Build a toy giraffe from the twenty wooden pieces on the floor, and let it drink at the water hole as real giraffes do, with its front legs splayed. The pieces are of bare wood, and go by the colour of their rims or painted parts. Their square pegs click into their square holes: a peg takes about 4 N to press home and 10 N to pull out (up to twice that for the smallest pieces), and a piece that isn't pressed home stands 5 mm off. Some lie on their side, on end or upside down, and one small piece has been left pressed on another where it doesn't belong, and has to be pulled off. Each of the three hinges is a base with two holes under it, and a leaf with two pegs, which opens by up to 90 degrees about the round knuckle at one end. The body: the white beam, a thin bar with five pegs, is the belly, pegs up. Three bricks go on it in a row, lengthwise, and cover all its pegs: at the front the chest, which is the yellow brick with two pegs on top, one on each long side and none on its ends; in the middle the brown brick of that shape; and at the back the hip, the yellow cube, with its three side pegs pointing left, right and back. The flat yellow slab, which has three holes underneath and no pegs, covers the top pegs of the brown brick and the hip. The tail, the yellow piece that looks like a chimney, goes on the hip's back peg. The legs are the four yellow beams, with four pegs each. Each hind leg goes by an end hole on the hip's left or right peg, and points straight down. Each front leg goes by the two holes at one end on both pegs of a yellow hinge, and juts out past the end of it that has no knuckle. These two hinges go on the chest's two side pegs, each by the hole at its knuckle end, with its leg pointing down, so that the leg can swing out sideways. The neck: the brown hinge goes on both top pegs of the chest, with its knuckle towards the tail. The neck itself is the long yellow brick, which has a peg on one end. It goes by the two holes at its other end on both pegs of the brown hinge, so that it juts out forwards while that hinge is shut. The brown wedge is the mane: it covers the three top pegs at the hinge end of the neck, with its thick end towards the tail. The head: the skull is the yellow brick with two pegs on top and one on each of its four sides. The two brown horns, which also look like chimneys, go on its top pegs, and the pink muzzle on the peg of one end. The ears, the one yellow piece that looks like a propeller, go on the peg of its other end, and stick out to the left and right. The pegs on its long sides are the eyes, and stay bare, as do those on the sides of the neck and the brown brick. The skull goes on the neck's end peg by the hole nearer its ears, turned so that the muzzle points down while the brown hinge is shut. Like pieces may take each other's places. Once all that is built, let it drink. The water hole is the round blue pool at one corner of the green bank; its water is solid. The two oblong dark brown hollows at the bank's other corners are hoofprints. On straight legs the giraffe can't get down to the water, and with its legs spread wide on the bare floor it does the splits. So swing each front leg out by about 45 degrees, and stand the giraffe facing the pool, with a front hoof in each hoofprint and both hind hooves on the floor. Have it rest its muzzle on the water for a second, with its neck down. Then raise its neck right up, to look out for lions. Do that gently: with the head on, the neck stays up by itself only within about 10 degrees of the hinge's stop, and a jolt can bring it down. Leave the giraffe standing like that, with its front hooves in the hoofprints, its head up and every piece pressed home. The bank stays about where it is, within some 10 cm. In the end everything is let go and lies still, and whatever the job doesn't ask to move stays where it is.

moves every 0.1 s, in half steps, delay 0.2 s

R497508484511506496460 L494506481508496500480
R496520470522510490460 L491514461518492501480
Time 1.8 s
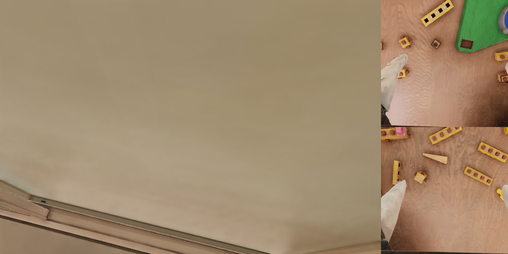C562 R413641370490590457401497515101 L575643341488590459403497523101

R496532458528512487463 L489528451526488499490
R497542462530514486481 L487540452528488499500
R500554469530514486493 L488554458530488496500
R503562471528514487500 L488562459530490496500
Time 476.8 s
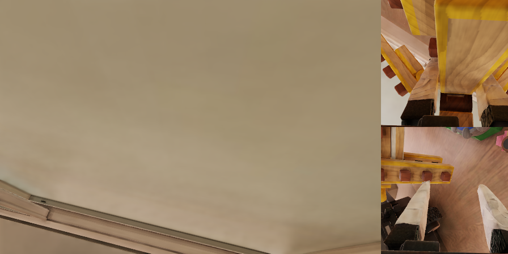C562 R478695346576563513439577483049 L511685338485595475591524533031

R496514470531534527500 L520498486510466510490
R498512470529536525500 L522500488510466510490
R499516474529536525500 L522500488512466508490
R499516476530538527500 L522500490512468508490
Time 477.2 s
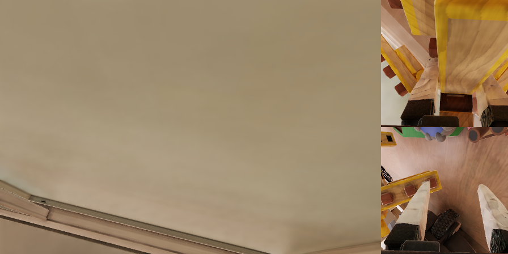C562 R475699343565575514424562520049 L514685336483596478578527557031

R499516476528538527500 L520498486510466508490
R499516476523540526500 L520498486511466506490
R499516474521542527500 L520500488511466506490
R500518478522542528500 L520500488511466506490
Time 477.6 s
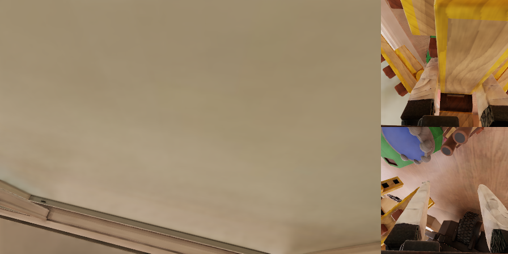C562 R472702339553584514425538554049 L517685335481597482559525577031

R502518477519542527500 L520498488511466506490
R501516475519544527500 L522500490511466506490
R505522481514536522500 L522500488511466506490
R509528482509528517500 L522500488513466506490
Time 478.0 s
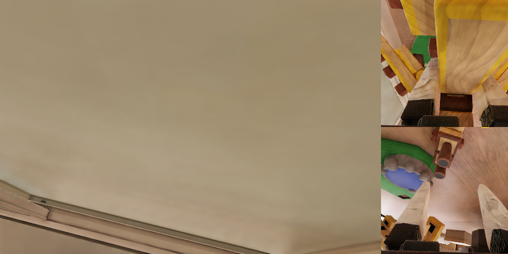C562 R469706335538591515442511581049 L520685334480597486537521591031

R511530492504516509500 L522498490513466506490
R512530498501506504500 L520498488511466504490
R510520498 L520500488513466504490
R509510494 L520500488513466506490
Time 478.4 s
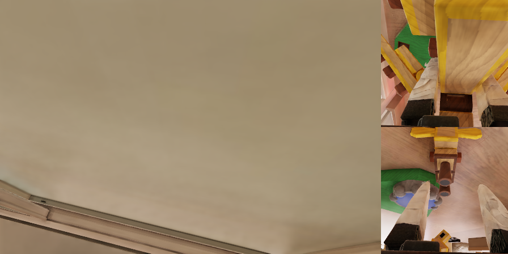C562 R468710333531594515456500590049 L523685332478597490512513598031

R509502492 L522500486513466504490
R511500492 L520498486513466504490
R511500492 L521498490513466502490
R507500495 L520500488513466502490
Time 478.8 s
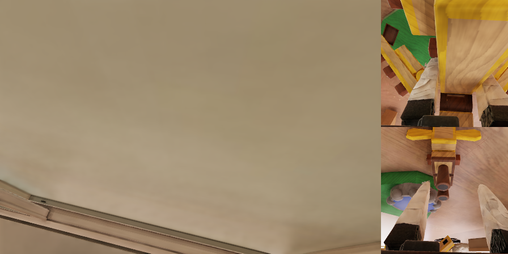C562 R469712334531594516456499590049 L526685331476597494487502599031

R504500497 L520500488515466503490
R504500499 L520500488515466503490
L520498486513466502490
L518498486513466502490
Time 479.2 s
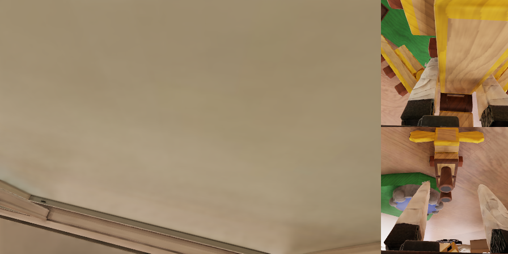C562 R469712333531594515457500590049 L529685330475597499463491592031

L518500488514466501490
L520500488514466499490
L520500488514466499490
L518498488516466501490
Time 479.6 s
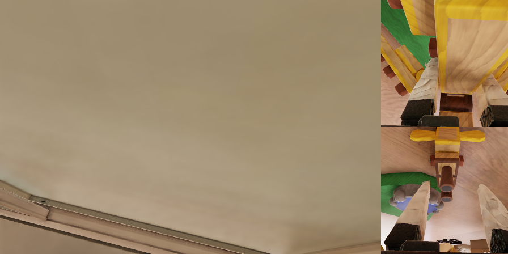C562 R469712333531594515457500590049 L532685328473596502441482579031

L521500490516466501490
L521500490514466499490
L521500490516466497490
L519498492516466499490
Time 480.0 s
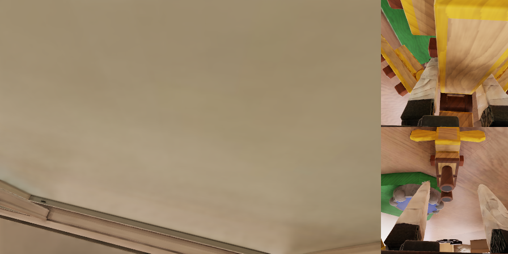C562 R469712333531594515457500590049 L535685327471596506424473559031

L520498488516466499490
L521498490516466499490
L521500490518466497490
L519500492518468497490
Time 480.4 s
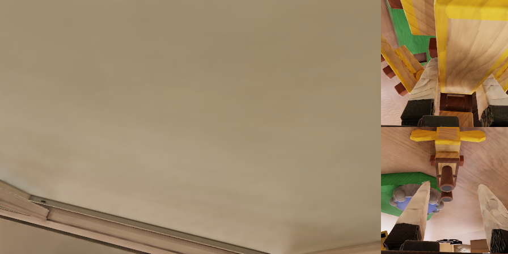C562 R469712333531594515457500590049 L538685325470595510412468536031

L519500492518468497490
L521498492518466497490
L521498492518466497490
L521498492518468497490
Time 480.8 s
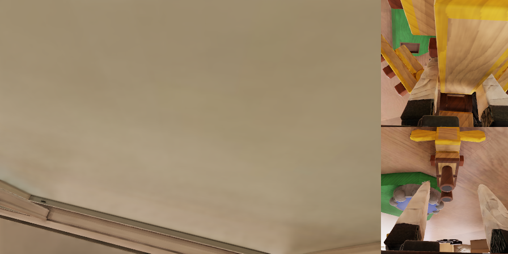C562 R469712333531594515457500590049 L541685324468594514406467509031

L519498492517468495490
L519500492517466495490
L519500494520468496490
L522502496521468494490
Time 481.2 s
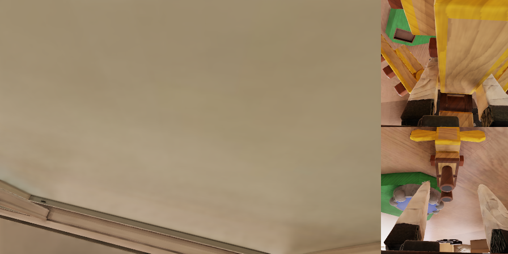C562 R469712333531594515457500590049 L544685322467593517406470483031

L522502496521468492490
L520500496519468494490
L520500496521466494490
L520500498521466492490
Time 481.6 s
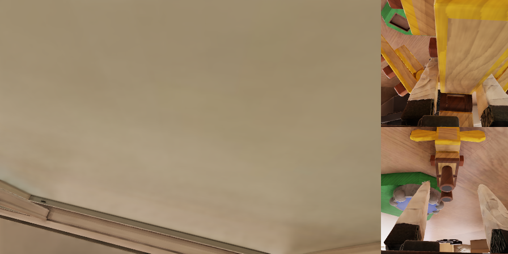C562 R469712333531594515457500590049 L547685320466592521412477458031

L520500496521468492490
L518500499521468494490
L520500496521468492490
L520500498523468492490
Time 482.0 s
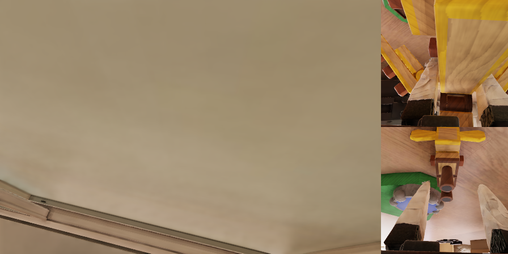C562 R469712333531594515457500590049 L550685319464590525424488436031

L520498496523468492490
L520500496521468492490
L520500496521468492490
L520498498523468492490
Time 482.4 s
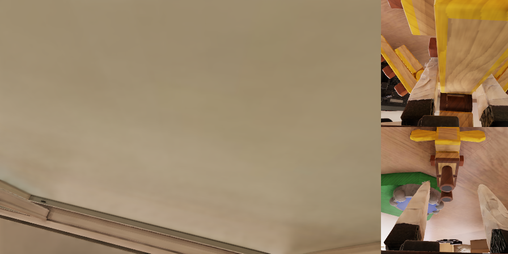C562 R469712333531594515457500590049 L553685317463589528440501420031

L516498501519474492490
L514500499515480493490
L509498502509488496490
L505498505506496499490
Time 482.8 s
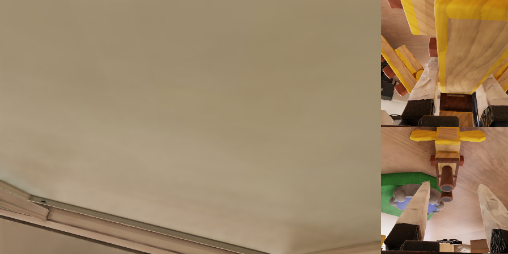C562 R469712333531594515457500590049 L556685316462587531457514411031

L503498506
L503498506
L503496506
L503496507
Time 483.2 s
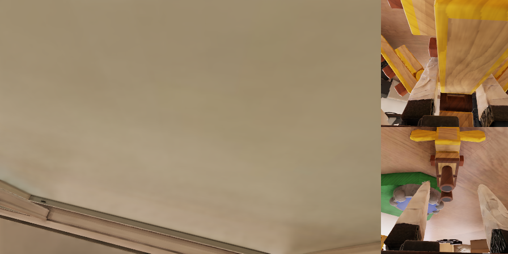C562 R469712333531594515457500590049 L556685316463587532460516410031

L501498504
hold
hold
hold
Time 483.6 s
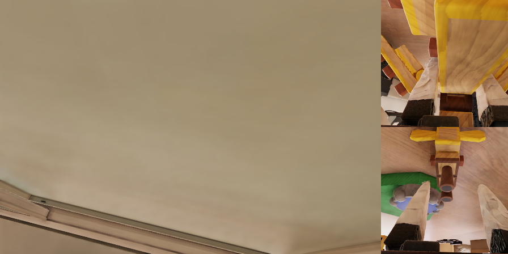C562 R469712333531594515457500590049 L556685316462587533460517410031

R504514499
R508530499502498500500
R513538502
R515540503502496498500
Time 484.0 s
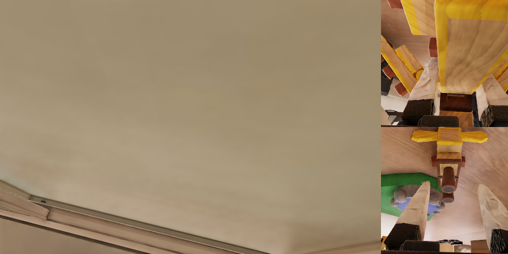C562 R470714332531594514457501590049 L556685316462586533460517410031

R509542506
R505544507
R504540509
R504534509
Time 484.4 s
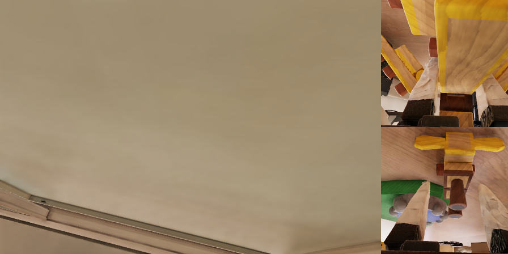C562 R473721332532594514456501590049 L556685316462586533460517410031

R501530508
R501518504
R501516504
R500514502
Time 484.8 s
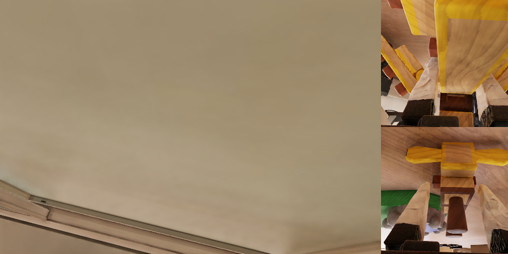C562 R474726333532594515456500590049 L556685316462586533460517410031

R499516504
R499518504
R501518504
R501514504
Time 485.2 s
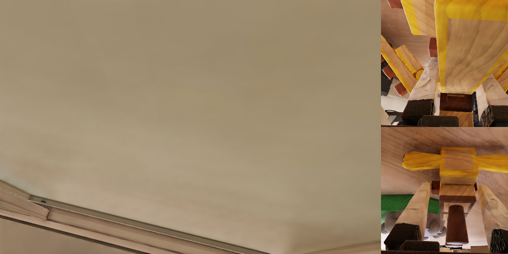C562 R474729333532594515456500590049 L556685316462586533460517410031

R498508502502500500460
R498504502502500500460
R496502503500498500465
R496502501500498500470
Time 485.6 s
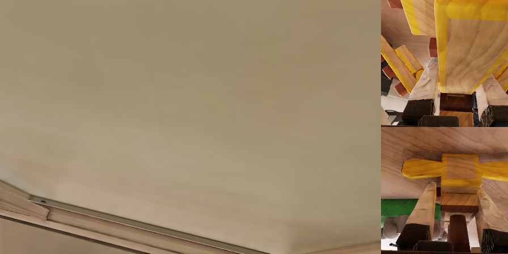C562 R475731333532594515456500590033 L556685316462586533460517410031

R496502503500500500470
R496502503500500500470
hold
hold
hold
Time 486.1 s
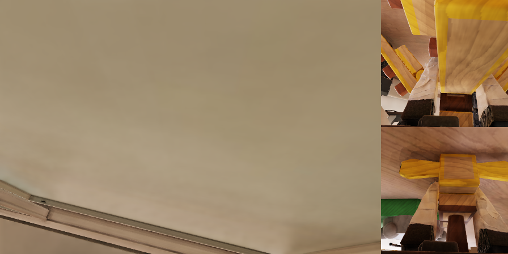C562 R475731333532594515456500590031 L556685316462586533460517410031

hold
R496482499
R494462499
R493438505497492494490
R495422497490486490490
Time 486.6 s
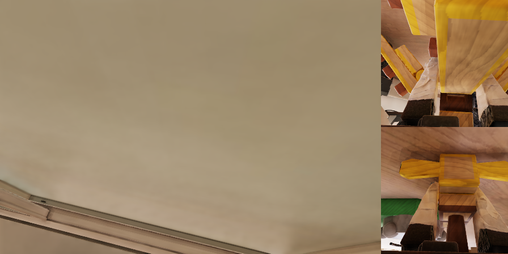C562 R474730334532594515455500589031 L556685316462586533460517410031

R513420493480474481490
R529424494473462475490
R538430499469456473490
R539432503467456474490
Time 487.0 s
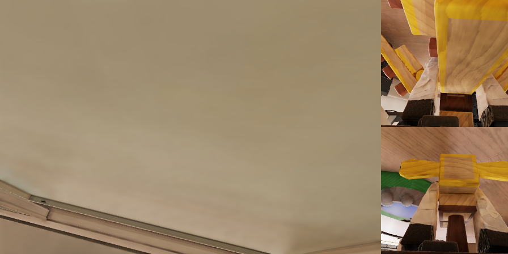C562 R473719334536593512443512581031 L556685316462586533460517410031

R539434503465458474490
R537434501465458476490
R537434501463458478490
R539432501459460477490
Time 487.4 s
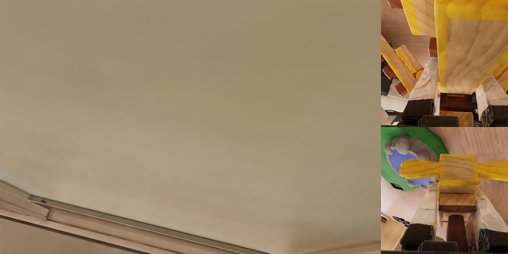C562 R479708335549587503425540552031 L556685316462586533460517410031

R541432502457462480490
R540434505458462482490
R540434505456462482490
R537434503454464482490
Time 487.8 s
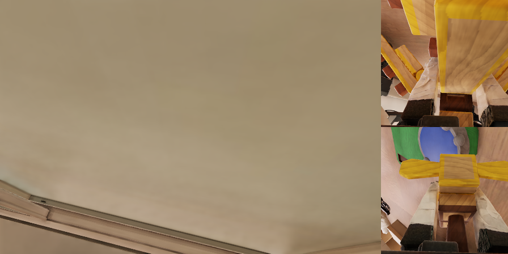C562 R486697334560580494421560513031 L556685316462586533460517410031

R538434505454466484490
R538432505452466485490
R540434507450466485490
R538436507451468487490
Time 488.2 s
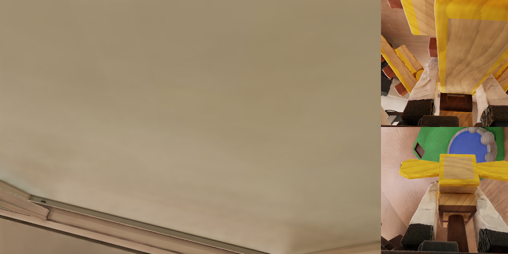C562 R492686335569570485429564470031 L556685316462586533460517410031

R538438509449472489490
R538436509449472489490
R541436511448474492490
R539438511448474492490
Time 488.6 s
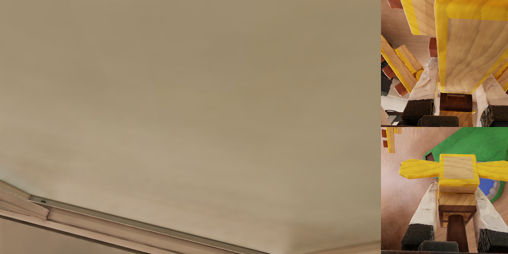C562 R498675334577559476443548434031 L556685316462586533460517410031

R542448508456480494490
R543458502462484495490
R540474498479490496490
R536488495495496497490
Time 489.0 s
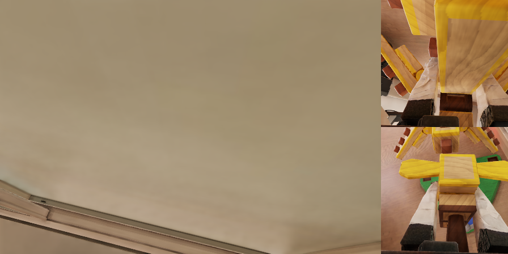C562 R505665334583547470456521413031 L556685316462586533460517410031

R524492496
R514492499
R509492502
R506492501
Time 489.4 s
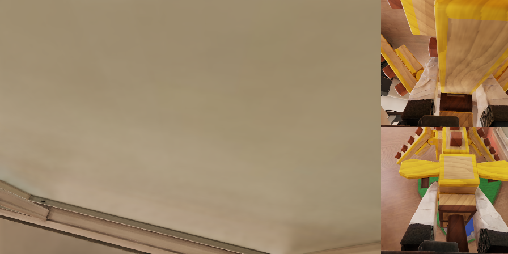C562 R509663334584545469459516410031 L556685316462586533460517410031

R506492501
R506492501
R506492501
R504496499
R502498500
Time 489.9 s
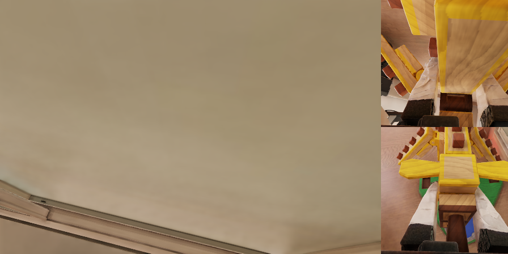C562 R510663334585544470459517410031 L556685316462586533460517410031

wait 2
R500506498
R499510496502500498490
R499514492
R497514493
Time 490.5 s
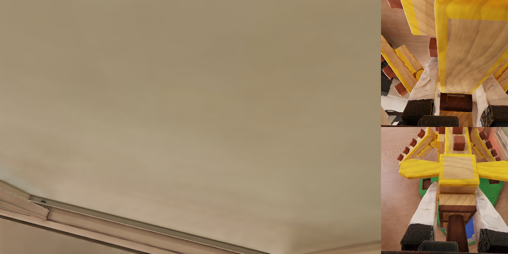C562 R511662334585543470460517410031 L556685316462586533460517410031

R502506498
R508500499502498498490
R508500499
R506500499
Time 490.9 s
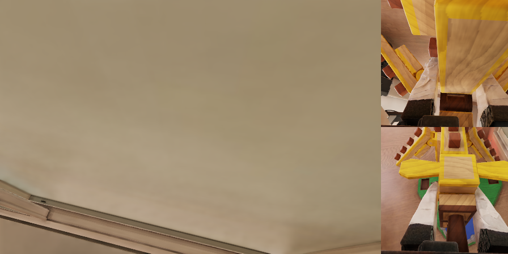C562 R511664332585543470460517410031 L556685316462586533460517410031

hold
hold
hold
hold
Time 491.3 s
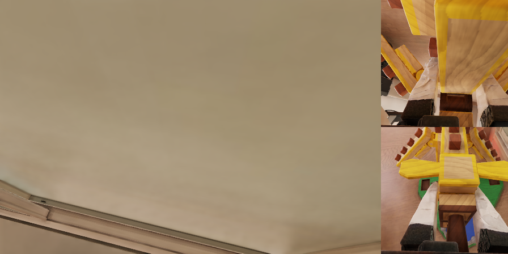C562 R511664332585543471460517410031 L556685316462586533460517410031

R502500500
R504500499
R504500497
R504500499
R504500497
R504500499
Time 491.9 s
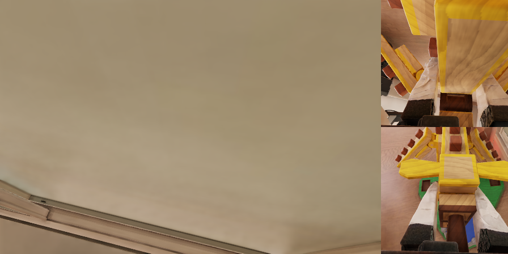C562 R512664332586543471461517410031 L556685316462586533460517410031

R504502499
R504502499
R507502497
R511502496
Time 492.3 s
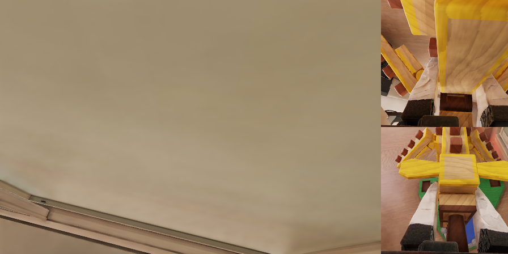C562 R512664332586543471461518410031 L557685316462587533461517410031

R509500496
R507496497 L494498501
R506494497 L493498503
R506494497 L493496503
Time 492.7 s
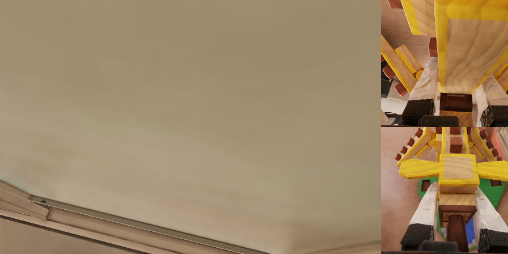C562 R513665332585544472461518410031 L558685316464587533461517410031

R506494499 L496498503
hold
hold
hold
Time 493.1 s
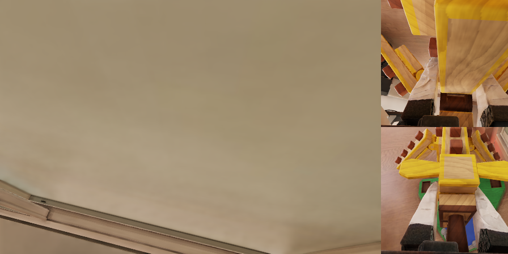C562 R514665331586543471461518410031 L556685316462586533460517410031

hold
R504500497 L496496501500500500490
R507500497498500498490 L491494504500500502490
R509500496 L485492505501500506490
R510500498 L481492508503500507490
R506500499 L483492507503500507490
R506498499 L483492507503500507490
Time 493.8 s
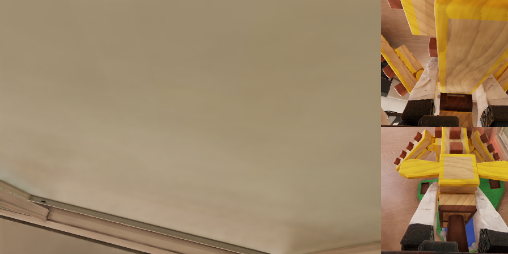C562 R515665331585543471460517410031 L556684316463587532460517410031

R506498499 L481492508503500507490
R506496499 L481492508503500507490
R500498500 L487494507503500506490
R496498501 L491498504
R494498501 L494500503501500504490
R490500502500500500490 L498502502
R487500505 L504504499500500502490
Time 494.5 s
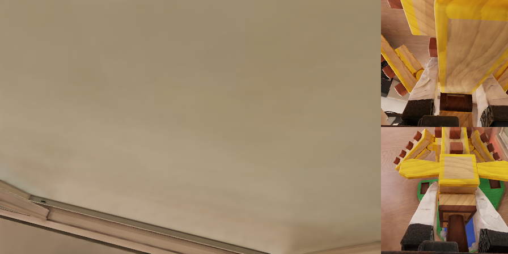C562 R515665331585543471460517410031 L556684316463587532460517410031

R485502505 L508506499500500500490
R487506505 L508506499
R491504504 L508506499
R491502504 L508506499
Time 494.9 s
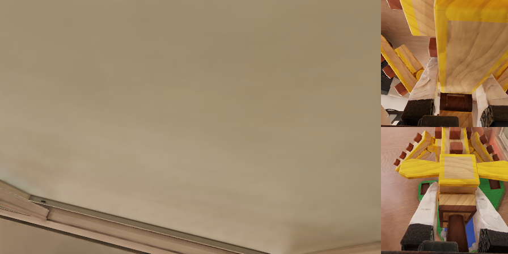C562 R514665331586542470460517410031 L556684316461586533460517410031

R491502504 L508506499
R491504504 L508506499
R494502503 L507506497
R494502503 L509506496
R496502501 L507504497
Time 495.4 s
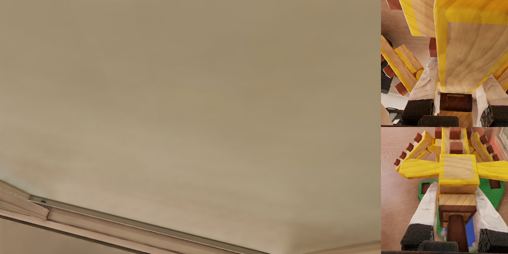C562 R514665331586542470460517410031 L555684317460585534460517410031

R496502501 L509504496
R496502501 L509504496
R496502501 L509504496
R496502501 L509504496
R496502499 L509504496
R496502499 L509504496
R496504501 L509504496
R498504500 L509504496497500494490
R498502500 L509504496
R498502500 L509504494497500494490
R498500500500500502516 L506502497500500498490
